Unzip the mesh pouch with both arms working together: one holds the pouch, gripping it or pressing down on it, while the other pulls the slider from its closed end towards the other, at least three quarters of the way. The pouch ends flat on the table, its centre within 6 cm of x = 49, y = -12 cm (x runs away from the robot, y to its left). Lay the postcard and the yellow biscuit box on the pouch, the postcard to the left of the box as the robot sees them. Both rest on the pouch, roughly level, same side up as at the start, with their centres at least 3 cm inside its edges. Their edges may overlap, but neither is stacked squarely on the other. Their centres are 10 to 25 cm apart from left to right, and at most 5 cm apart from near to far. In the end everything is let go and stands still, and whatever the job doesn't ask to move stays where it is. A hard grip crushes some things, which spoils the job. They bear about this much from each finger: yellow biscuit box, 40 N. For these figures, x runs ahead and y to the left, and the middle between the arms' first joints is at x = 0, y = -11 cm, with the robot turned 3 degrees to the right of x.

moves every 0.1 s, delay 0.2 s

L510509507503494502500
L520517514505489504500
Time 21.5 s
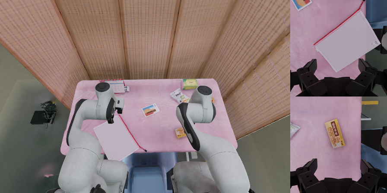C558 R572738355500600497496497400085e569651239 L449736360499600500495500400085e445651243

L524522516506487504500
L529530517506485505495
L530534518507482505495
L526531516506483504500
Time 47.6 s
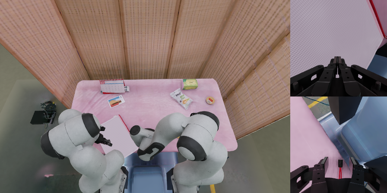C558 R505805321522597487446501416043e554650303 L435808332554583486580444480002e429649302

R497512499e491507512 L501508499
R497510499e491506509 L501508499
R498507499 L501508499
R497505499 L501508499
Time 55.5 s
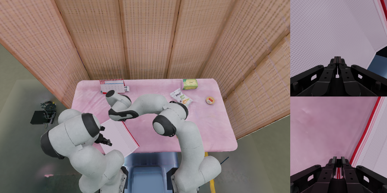C558 R459801382521597485448498415010e534682334 L435808333554583486580444480002e429649302

R503516513502503497490 L501507496
R502514511502503498490 L501507496
R502511508501503498490 L501507496
R502505506 L501507496
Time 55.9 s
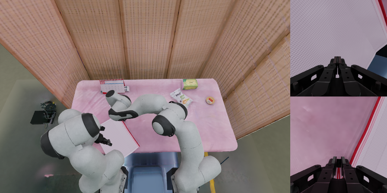C558 R459804384522597486448499415010e533684334 L435808333554583486580444480002e429649302

R502500504 L501507496
R503496502 L501507496
R503495501 L501507496
R504496500 L501507496
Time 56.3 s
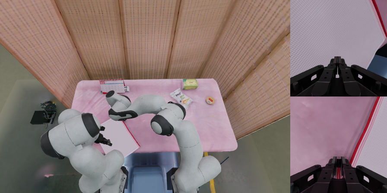C558 R459806385522596486447499415010e532687335 L435808333554583486580444480002e429649302

R504497500 L501507496
R504498499 L501507496
R504498499 L501507496
R504497499 L501507496
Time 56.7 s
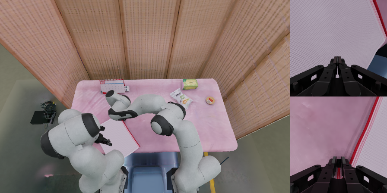C558 R459806385522596486446500416010e532687335 L435808333554583486580444480002e429649302

R503497499 L501507496
R503498499 L501507496
R503498499 L501507496
R503499499 L501507496
R503499499 L501507496
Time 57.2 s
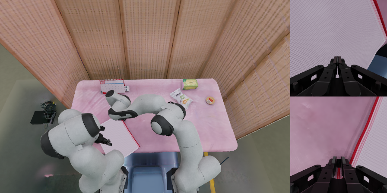C558 R459805385522596486445500416010e532686335 L435808333554583486580444480002e429649302

R503500499 L501507496
R502501499 L501507496
R502501499 L501507496
L501507496
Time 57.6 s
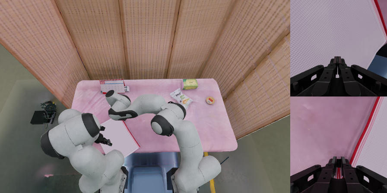C558 R460805385523596486445501416010e532686335 L435808333554583486580444480002e429649302

L501507496
L501507496
L501507496
L500492496
L500477496
R499501510 L500467506501500506499
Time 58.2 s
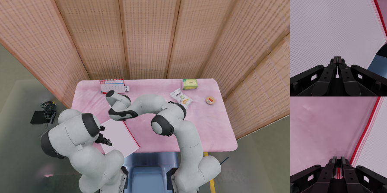C558 R460805385523596486445501416010e532686335 L435808333554583486580444480002e430649301

R498501519 L500457517503500512499
R495502521 L501456520504500514499
R495502529 L504462526504501517514
R496504533 L505471529504501518505
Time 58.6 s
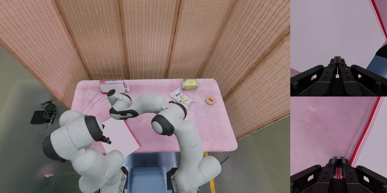C558 R462805389523596487445501417010e533686336 L433802339549586489584450478002e435646297

R497506535 L504480530504500518505
R506509533 L502488534504499518507
R514510529 L501492538504499517507
R520511525 L500493542504499517500
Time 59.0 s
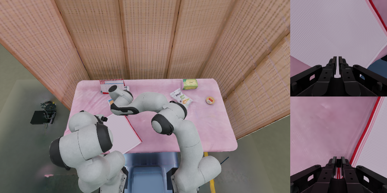C558 R465803398523597488445502416010e534688337 L433795349534594492590465474010e444644291

R524509523 L500495545504499516507
R525508523 L501496548504499516508
R526507521 L502498548504499515505
R526507520 L503499549504498515507
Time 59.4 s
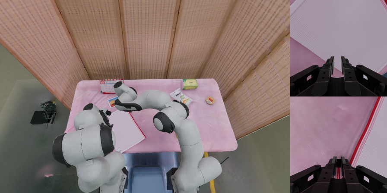C558 R475804406523596487445501417010e537689340 L432793363516599496594483472021e445645293

R526506520 L503500549505498515507
R526506519 L503500549505498515500
R526506519 L503500549505498514507
R527505519 L502499550505497514507
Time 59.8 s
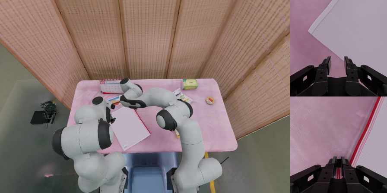C558 R485804413523596486444501417010e542689342 L431793378499600501595501469029e441646299

R527505520 L500499551505497514500
R527505520e507503504 L498498551505497515507
R526504521e506504504 L496498550505497516507
R525503521 L495498550504497516500
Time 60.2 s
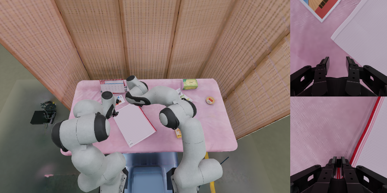C558 R497805420523596485444501417010e546689344 L431792392485599507594517469038e438649307

R523502520 L495497551504497517507
R523501521500498503490 L494496552505497517507
R523501522500499503490 L494495553505497518500
R523502522500499503490 L493495554506497518507
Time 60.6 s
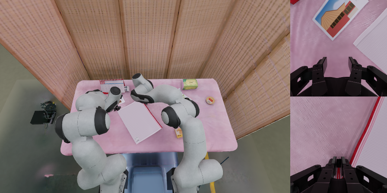C558 R508805426524596486445502416010e550689345 L431792407470595511590532469050e437654316

R521503521 L493495553506497517507
R516504520499499503490 L493495549506497516500
R509505517499499503490 L493495540505497513500
R502507514499499503490 L493496534505497512500
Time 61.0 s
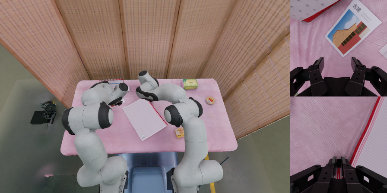C558 R519804432524596486445502416010e554689346 L430792421456588515583547470057e438659325

R496510511499499503490 L492497528505497511500
R492511509 L492497524505497511500
R491512509 L493497521504497509500
R491512509 L494495518504497508500
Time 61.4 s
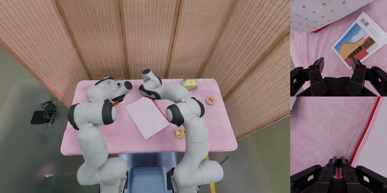C558 R524804435524596487445502416010e556690347 L429794429448584518578555471057e440664332

R491512509 L494494516504497507500
R491512509 L493493515505497507500
R491512509 L493492514505497507500
R491511509 L494492514504497507500
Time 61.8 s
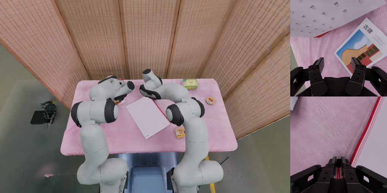C558 R525805435524596486445502416010e556690347 L429795433444581519575559471057e441667335

R490511509 L494491511504497506500
R489510508 L495490508503497505500
R488510507 L494490506503496504500
R488510507 L494489504503496503500
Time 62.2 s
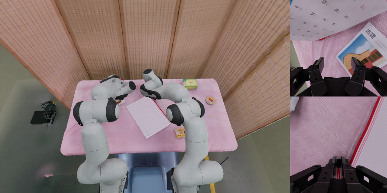C558 R526805436524596486445502416010e556691347 L429796435441578520573562472057e442669337

R487510506 L494488504503496503500
R487510506 L494488503503497503500
R487508506 L496489502503498502500
R489505506 L498492501
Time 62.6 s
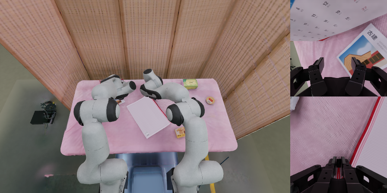C558 R525806436524596486446501416010e556692348 L428796436440577520573564474057e443670337

R492500505 L499494499
R495497503 L499495498
R498497500 L499496497
R500497499 L499497497
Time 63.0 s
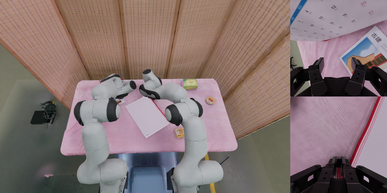C558 R522808438522597486446500416010e555695349 L427794437439576521572565476057e443669337

R502498498 L499499496
R502499497 L500500496
R502499497 L500501496
R501499498 L500501496
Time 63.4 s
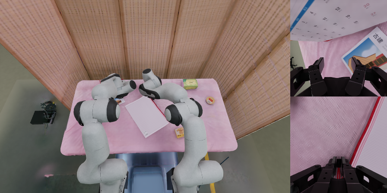C558 R522808438522597486446500416010e555695349 L427793437438576521572565476057e443669337

R501499498 L500501498
R501499498
R501499498
R501499498
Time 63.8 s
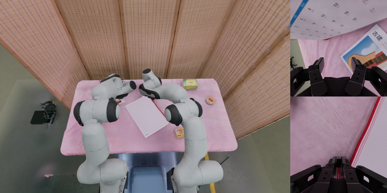C558 R522808438522597486446500416010e555695349 L427793436438576520572565475057e443669337

R501499498
R501499499
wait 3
R501499499500500499518
R501499499500500499518
R501499499500500499517
R500499500501500500509
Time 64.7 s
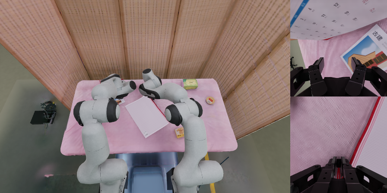C558 R522808438522596485446499416019e555695349 L427793436438576521572565475057e443669336

hold
hold
hold
hold
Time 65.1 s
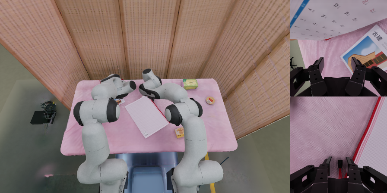C558 R523808437522596485446499416028e555695349 L427793436439576521572565475057e443669336

hold
hold
hold
R500499501
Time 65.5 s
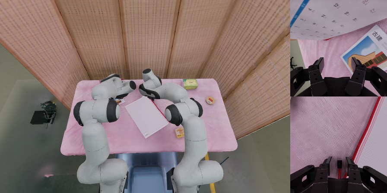C558 R522807437522596485446500416028e555694349 L427793436439576521572565475057e443669336

R501497501
R501482501
R501467501
R508464490501493502540
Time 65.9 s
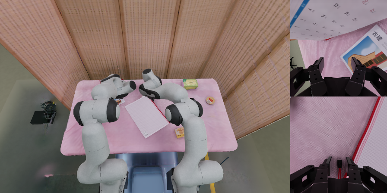C558 R522807438522597486446500416028e556692348 L427793436439576521572565475057e443669336

R515466477502486505540
R524477464502483507540
R531486455501483507540
R533493453500485506537
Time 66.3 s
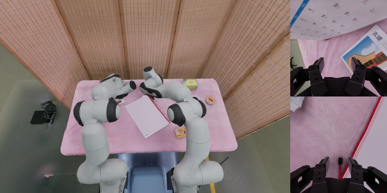C558 R524797436518598491452501412048e559684344 L427793436439576521572565475057e443669336

R532495452500485505529
R530496453500485506521
R528495453501486506512
R528494454501486507500
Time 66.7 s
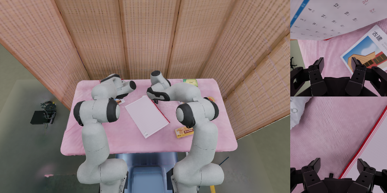C558 R534796424513599493464498407081e568672336 L427793436439576521572565475057e443669336

R528493454501487507500
R528492455500487507500
R528492456500487507500
R528492457501486507500
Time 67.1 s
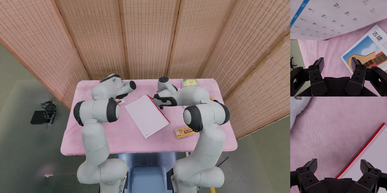C558 R543796412508600495476497403085e573663328 L427793436439576521572565476057e443669336

R527492459501487507500
R527492459501487507500
R527492460502487507500
R527492462502486507500
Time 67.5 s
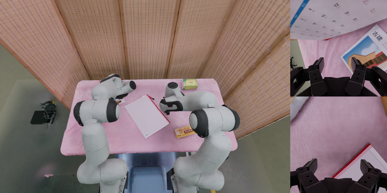C558 R553796399502600495488495401085e577656318 L427793436439576521572565476057e443669336

R527492462502486507500
R527492463502486507500
R527491464503487506500
R527491464503487506500
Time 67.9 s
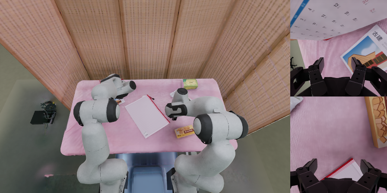C558 R562795387495600494500494400085e578651309 L427793436439576521572565475057e443669336

R527491465503486506500
R527491466503486506500
R527491467503486506500
R527491467503486506500
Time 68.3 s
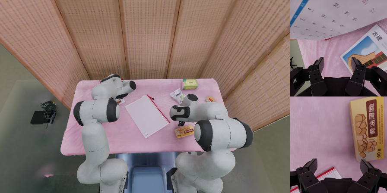C558 R571795374489599494511495401085e576648300 L427794436439576521572565475057e443669336

R524491468503486506500
R516491479502489504500
R513495483502490504500
R510498488501491505500
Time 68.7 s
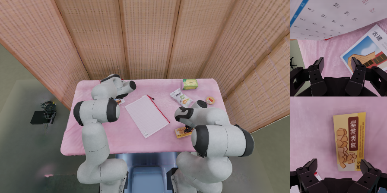C558 R580795363485599494521498402085e572646294 L427794436439576521572565475057e443669336

R509501489501491505500
R507501494501493505500
R503504500501495505500
R500505506501496504500
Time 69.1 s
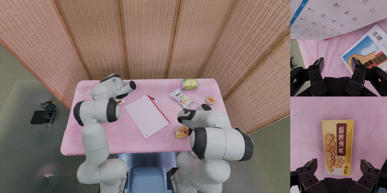C558 R584796357484598493528498404085e571645292 L427794436439576521572565475057e443669336

R498507510502497504500
R497509512502497503500
R497511512502498503500
R498513512502498503500
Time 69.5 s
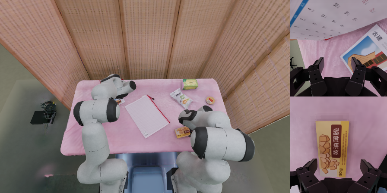C558 R584797356483598493529498404085e572645292 L427794436439576521572565475057e443669336

R498513512501497503500
R498510512501497503500
R499507513501497503500
R499505514501498503500
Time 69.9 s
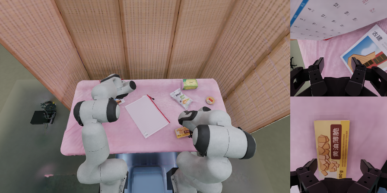C558 R584800355483598493529498404085e574646294 L427794436439576521572565475057e443669336

R500503514502498502500
R500502514502498502500
R500502514501498502500
R500502513501497503500
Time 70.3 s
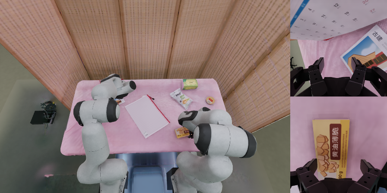C558 R584801356483598493529499404085e576646296 L427793436439576521572565476057e443669336

R499502511501498502500
R498502507
R498501502
hold
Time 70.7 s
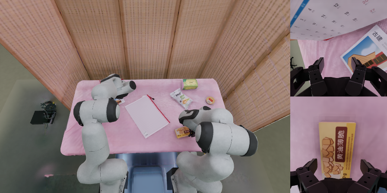C558 R584801359481598494530500405085e578647297 L427794436439576521572565476057e443669336

R499499499
R500498499
R501498499
R501498498
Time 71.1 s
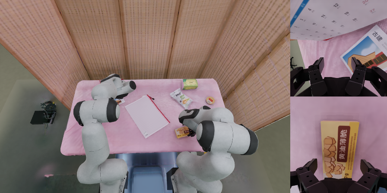C558 R583802359480598494531500405085e578647298 L427794436439576521572565476057e443669337

R501498498
R501498498
R501498498
R501498498
R501498498
R501499498
R500499498
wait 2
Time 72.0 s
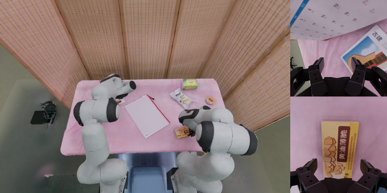C558 R584801359481598494531500405085e578647298 L427794436439576521572565476057e443669337

hold
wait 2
L494512506
L487524512
L485529514
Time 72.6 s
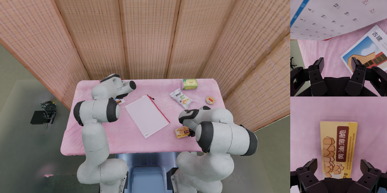C558 R584801359481598494531500405085e578647297 L427794436439576521572565475057e442670337

L486531513
L490529510
L495524507
L498519505
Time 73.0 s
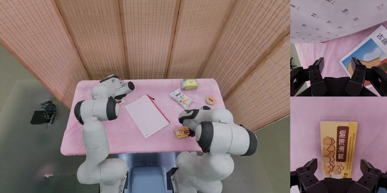C558 R584801359481598494531500405085e578647297 L423802439439577520572564474057e441674341

L496511498
L493507491
L487505479
L482504468
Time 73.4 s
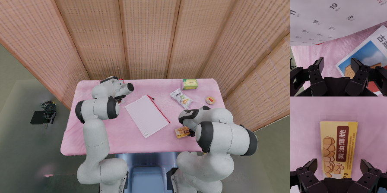C558 R584801359481598494531500405085e578647297 L422806439439577520572564474057e440677343

L477502456
L475499449
L474496444
L474497440
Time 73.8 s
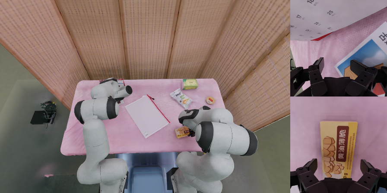C558 R584801359481598494531500405085e577647297 L418808434439576522571565474057e440675341

L476497439499497499500
L478497439499497499500
L483497439
L487497439
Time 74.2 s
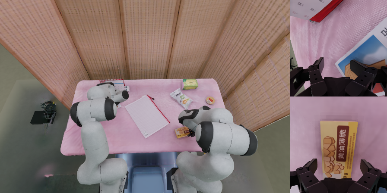C558 R584801359481598494531500405085e577647297 L411807422438576522571565474057e438670337

L494497439
L500497438
L505497437
L508497437
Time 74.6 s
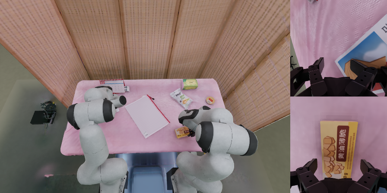C558 R584801359481598494531500405085e577647297 L409807410438576521571565474057e438665332

L510497438
L511496441
L509496450
L508496456
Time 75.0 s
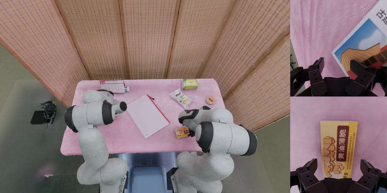C558 R584801359481598494531500405085e577647297 L412808397438576521571565474057e439661327

L506496462
L505496466
L505496469
L504496472
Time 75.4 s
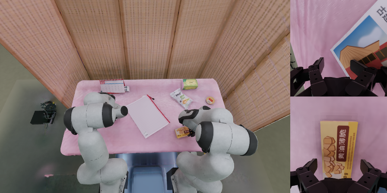C558 R584801359481598494531500405085e577647297 L414808390439576521572565474057e440658324

L504496474
L504496475
L504496475
L503496476
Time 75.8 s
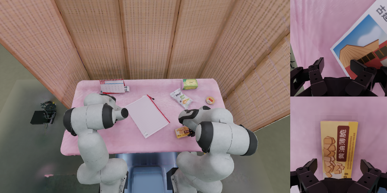C558 R584801359481598494531500405085e577647297 L415807386439576520572564474057e441657322

L503496479
L502496482
L501496484
L501497485
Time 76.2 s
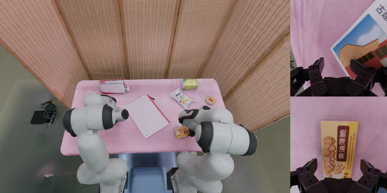C558 R584801359481598494531500405085e577647297 L416807384439577520572564474057e441656321

L501497486
L501497487
L500497491
L499497495
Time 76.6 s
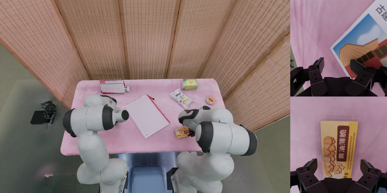C558 R584801359481598494531500405085e577647297 L416807381439577520572564475057e441655320

L498498499
L498499502
L498500502
L498501503
